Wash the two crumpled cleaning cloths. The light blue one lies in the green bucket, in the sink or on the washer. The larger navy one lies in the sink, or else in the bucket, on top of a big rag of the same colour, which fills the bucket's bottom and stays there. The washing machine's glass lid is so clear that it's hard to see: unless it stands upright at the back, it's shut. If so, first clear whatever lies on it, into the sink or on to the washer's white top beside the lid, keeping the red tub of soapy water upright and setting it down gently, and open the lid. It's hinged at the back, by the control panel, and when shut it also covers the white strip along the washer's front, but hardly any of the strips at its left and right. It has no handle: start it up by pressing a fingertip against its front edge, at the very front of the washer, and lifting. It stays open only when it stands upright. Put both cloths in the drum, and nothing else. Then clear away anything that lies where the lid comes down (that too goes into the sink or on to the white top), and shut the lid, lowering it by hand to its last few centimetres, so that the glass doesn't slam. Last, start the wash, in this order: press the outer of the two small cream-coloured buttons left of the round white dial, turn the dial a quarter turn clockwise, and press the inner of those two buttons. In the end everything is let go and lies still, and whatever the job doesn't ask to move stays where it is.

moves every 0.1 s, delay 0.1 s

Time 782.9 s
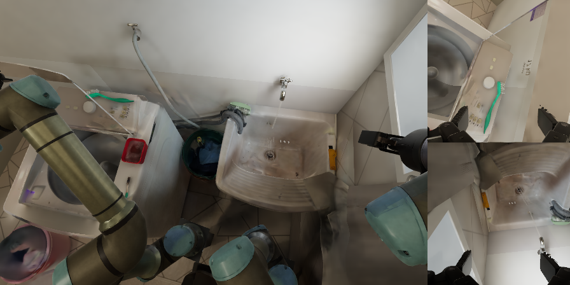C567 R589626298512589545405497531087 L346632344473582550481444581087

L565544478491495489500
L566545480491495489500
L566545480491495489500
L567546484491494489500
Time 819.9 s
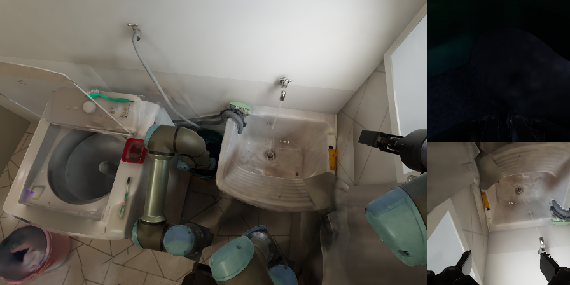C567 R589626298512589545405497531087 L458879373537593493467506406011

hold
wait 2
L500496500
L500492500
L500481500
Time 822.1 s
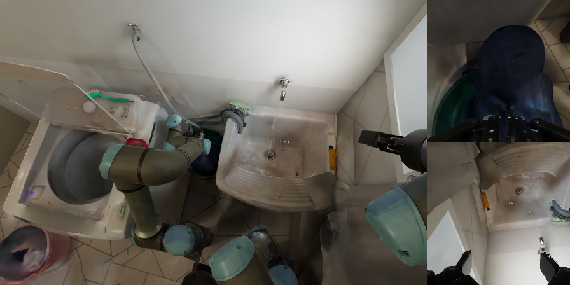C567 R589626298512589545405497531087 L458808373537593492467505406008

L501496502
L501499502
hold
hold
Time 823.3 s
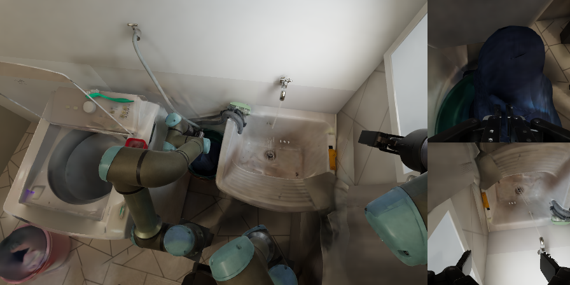C567 R589626298512589545405497531087 L458807374537593493467506406008

hold
hold
hold
hold
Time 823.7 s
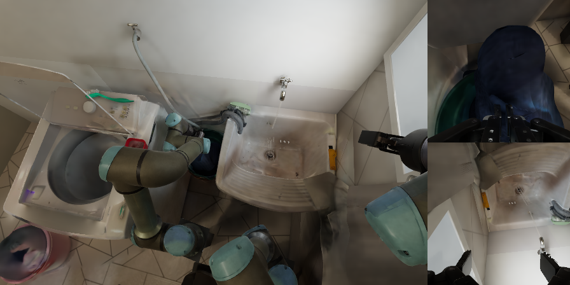C567 R589626298512589545405497531087 L458807374537593493467506406008

hold
hold
hold
hold
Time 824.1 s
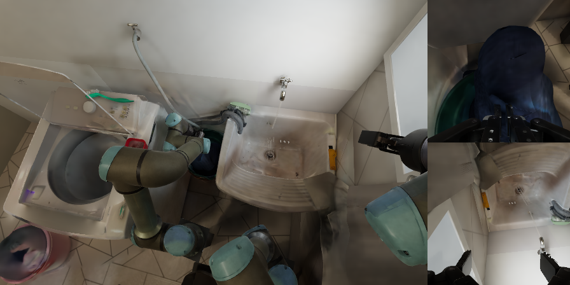C567 R589626298512589545405497531087 L458807374537593493467506406008

hold
hold
hold
hold
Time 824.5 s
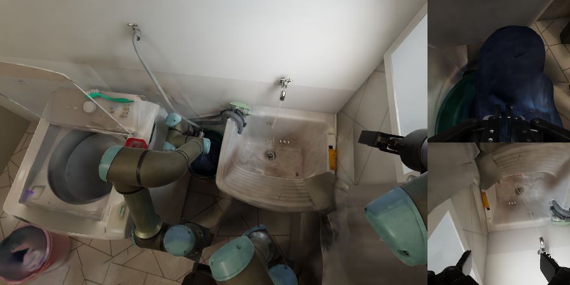C567 R589626298512589545405497531087 L458807374537593493467506406008

hold
hold
hold
hold
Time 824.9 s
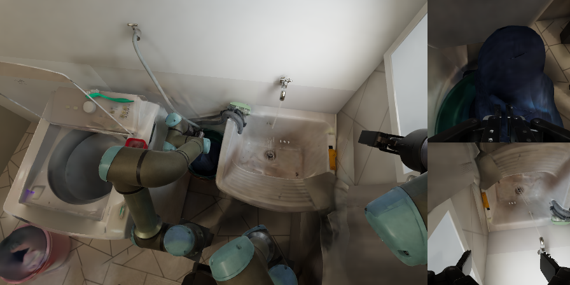C567 R589626298512589545405497531087 L458807374537593493467506406008

hold
hold
hold
hold
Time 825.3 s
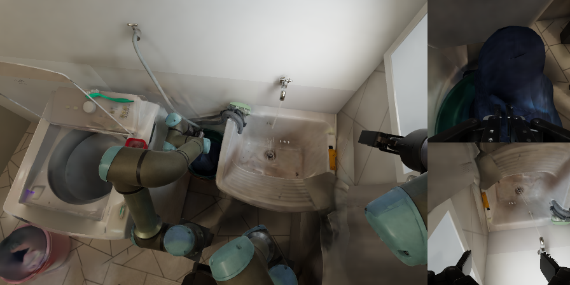C567 R589626298512589545405497531087 L458807374537593493467506406008

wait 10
L500493500
L500485500
L500464500
L500450500
L500430501
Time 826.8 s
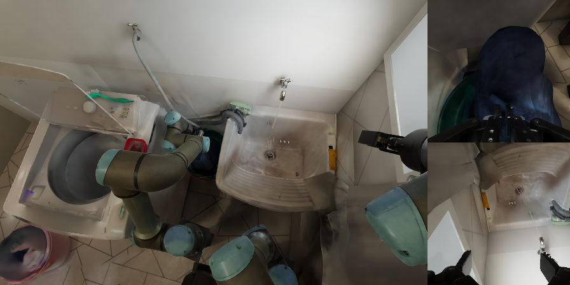C567 R589626298512589545405497531087 L458797373537593492467505406008

L500421501501501500492
L500411501
L500411500
L499410500
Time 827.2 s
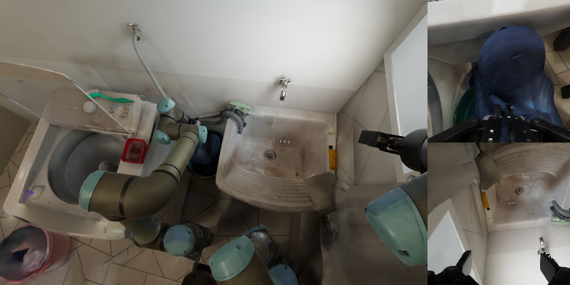C567 R589626298512589545405497531087 L458767373537593492466506406008

L499410500
L499410500500501501492
L499410500
L498410499501502501492
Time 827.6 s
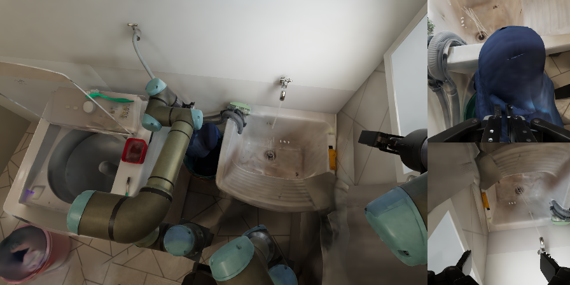C567 R589626298512589545405497531087 L458734374536593492466505406008

L496411497
L489413491501503500492
L482415485501504500492
L469422475501506501492
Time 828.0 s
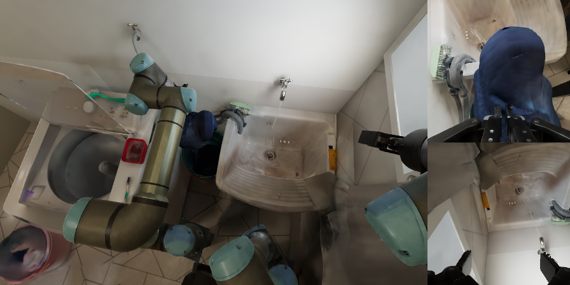C567 R589626298512589545405497531087 L455703371536593491462506407008

L460428468501508501492
L448441459501510502492
L443449455502512502492
L437462450502512502492
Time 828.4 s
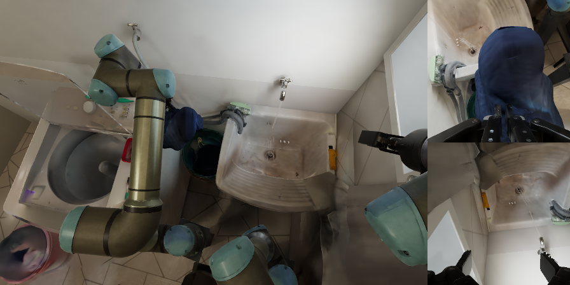C567 R589626298512589545405497531087 L439680358533594488452506413008

L434467449502513502492
L429475450502513502492
L427477452502514502492
L423484458502515502492
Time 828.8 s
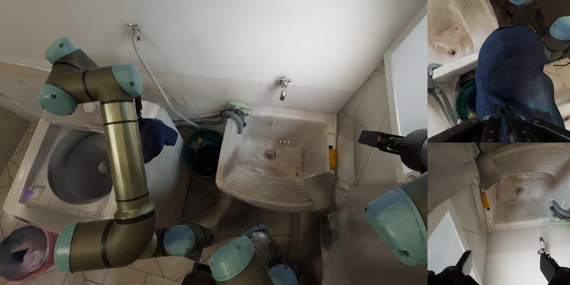C567 R589626298512589545405497531087 L414669339528595486438507422008

L421488462502515502492
L416495469502515502492
L415499473502515502492
L413505480501516503492
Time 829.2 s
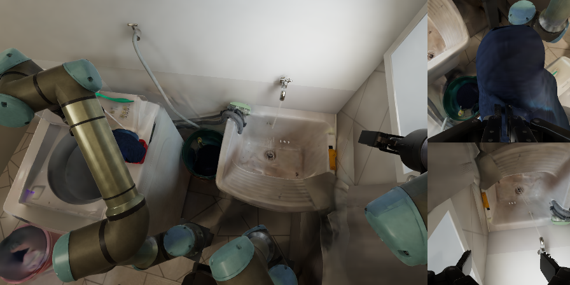C567 R589626298512589545405497531087 L384667327523596483424507436008

L413508483501516503492
L412511487502515502492
L412512488502515502492
L413516490502515502492
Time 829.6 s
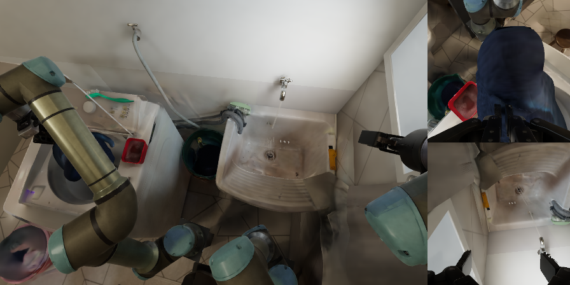C567 R589626298512589545405497531087 L352670322517597482412506452008

L413518490501516503492
L418529490501514502492
L421537490501514502492
L434554491501511501492
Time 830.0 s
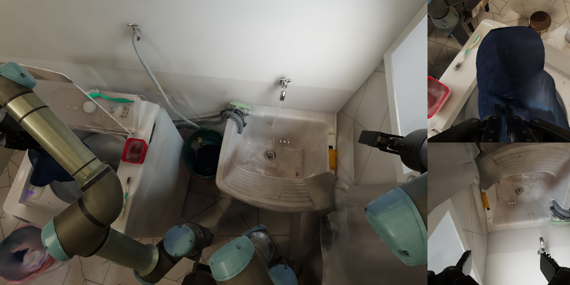C567 R589626298512589545405497531087 L322679318510598481405504469008

L442565493501510501492
L461577494501506501492
L471580495501505501492
L485585496
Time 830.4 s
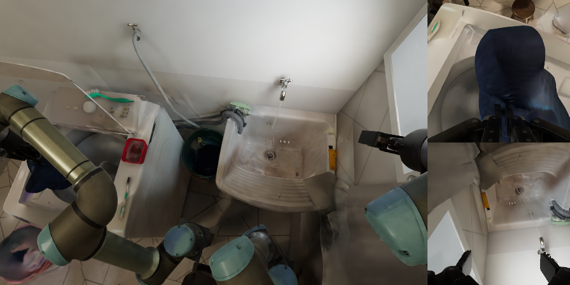C567 R589626298512589545405497531087 L305706316507598481402503479008

L489585497
L493586497
L492587497
L492588497500501500492
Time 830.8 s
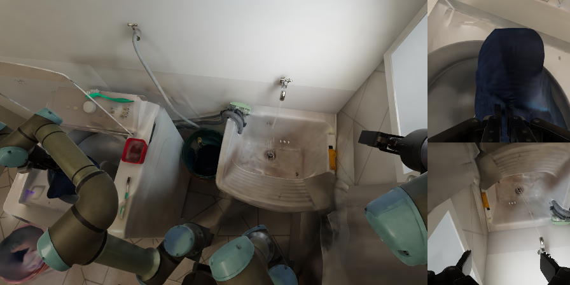C567 R589626298512589545405497531087 L302737316506598482402503480008

L493589497
L493589497
L492589497499501500492
L492589497
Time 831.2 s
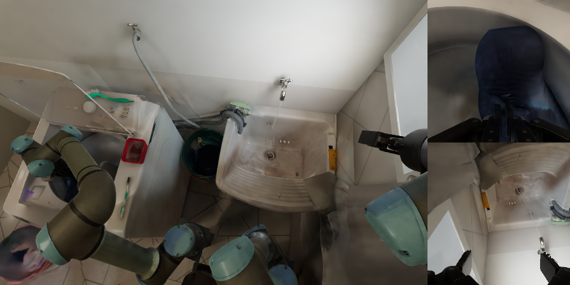C567 R589626298512589545405497531087 L299770316506598482402503481008

L493589497
L493589497500501500492
L493589497
L493585497
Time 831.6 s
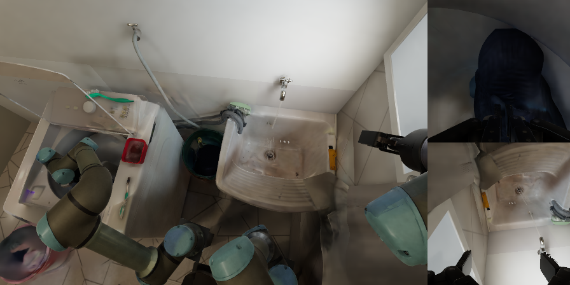C567 R589626298512589545405497531087 L296802315506598482402502483008

L494582497
L496569497
L497558497
L498545498
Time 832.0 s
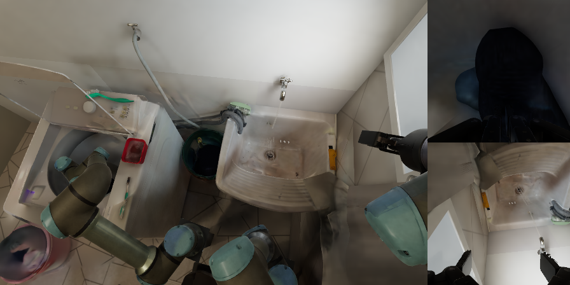C567 R589626298512589545405497531087 L294828315506598481402503483008

L499540498
L500530498
L500524498
L499512499
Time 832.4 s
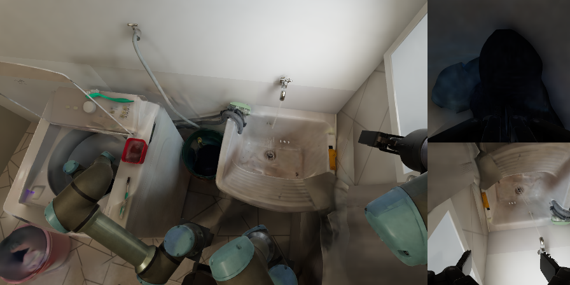C567 R589626298512589545405497531087 L294840315506598481402503483008

L499506499
hold
hold
hold
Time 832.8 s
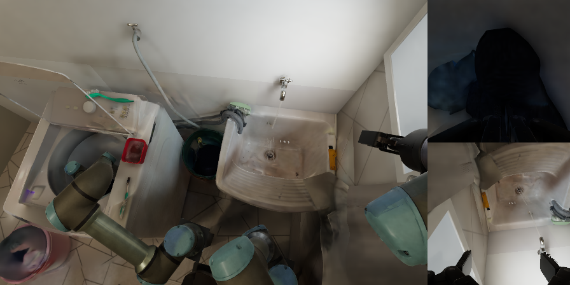C567 R589626298512589545405497531087 L294842315506598481402503483008

hold
hold
hold
L500500499500501500540
L500500499500501500540
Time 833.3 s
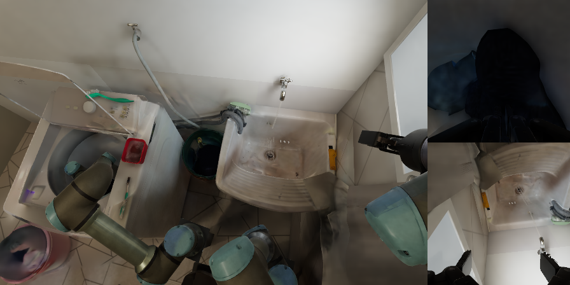C567 R589626298512589545405497531087 L294842315506598481402503483007

L500500500500501500540
L501500500500500500540
L501500500500500500527
L501500500500500500514
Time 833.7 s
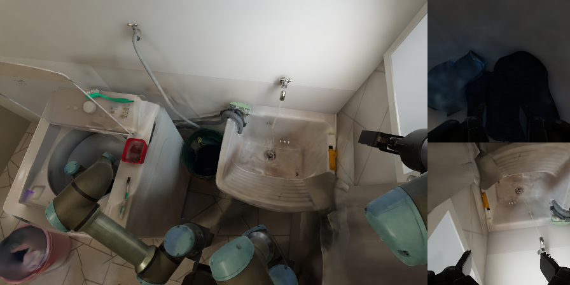C567 R589626298512589545405497531087 L294842314506598481401503483058

hold
hold
hold
hold
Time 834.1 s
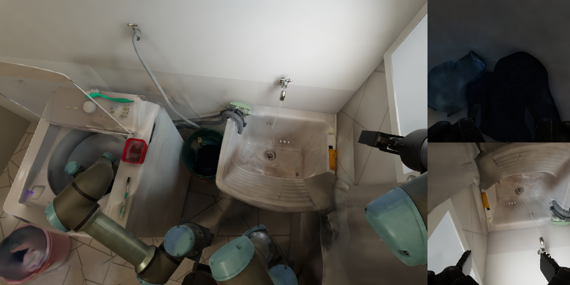C567 R589626298512589545405497531087 L294842315506598481401502483060

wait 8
L500494500500500500485
L500488500500500500485
L500472500500501501485
L500461500
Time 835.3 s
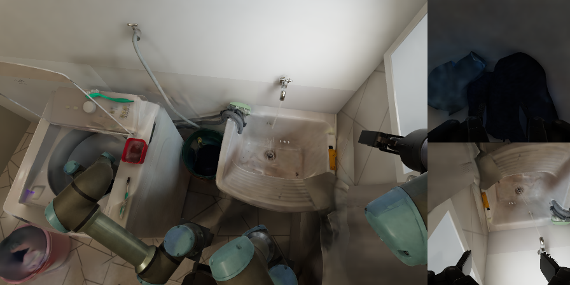C567 R589626298512589545405497531087 L294838315505598481401502484044

L500442501500502501500
L500432501500503501500
L500423502500503502500
L500421501500503502500
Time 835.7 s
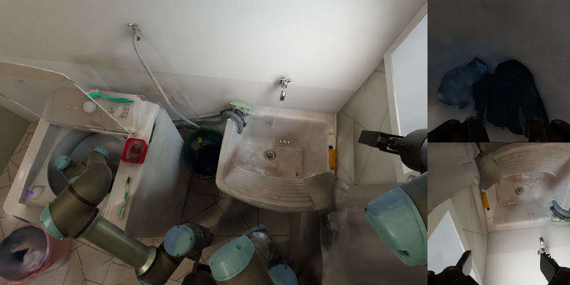C567 R589626298512589545405497531087 L294815315503598481401501487044

L500420501500503502500
L499419502501503502500
L499419502501503502500
L499419502501503501500
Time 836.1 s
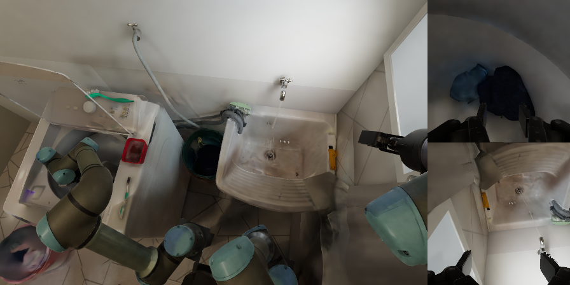C567 R589626298512589545405497531087 L294785315500598482400498490044

L499419502500503501500
L500419503500503502500
L500419503500504503500
L501419503500505503500
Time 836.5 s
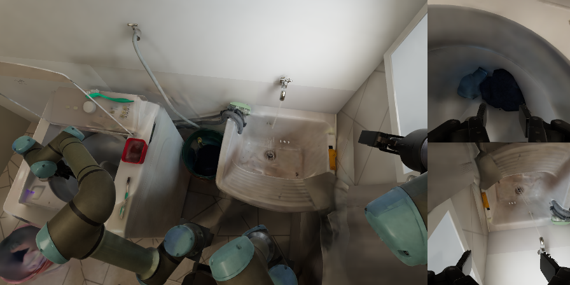C567 R589626298512589545405497531087 L294756316497598482400496495044

L503419504501507503500
L505420506501509504500
L509420509501512506500
L511421511501514508500
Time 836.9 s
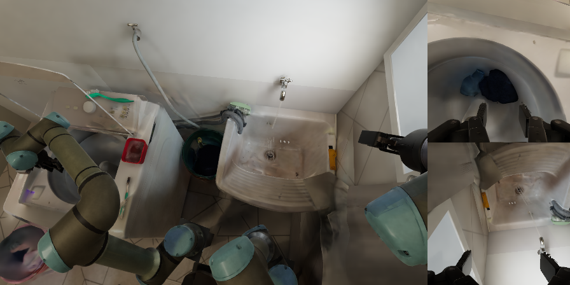C567 R589626298512589545405497531087 L296727318491598483401492506044

L515421514502518510500
L517423515502520511500
L521424518502524512500
L523425519502526513500
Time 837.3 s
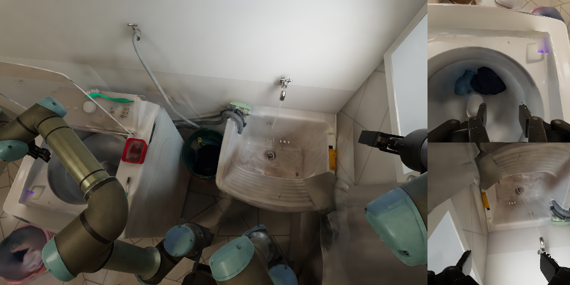C567 R589626298512589545405497531087 L302699324474596490407478529044

L525425521503528515500
L525426521503529515500
L526427522503529515500
L526428522502529515500
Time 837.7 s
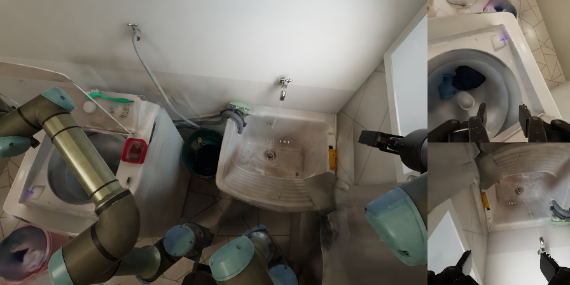C567 R589626298512589545405497531087 L312672332456590506429461559044

L527426523503529516500
L527426522502529515500
L527426523502529515500
L528426523503529515500
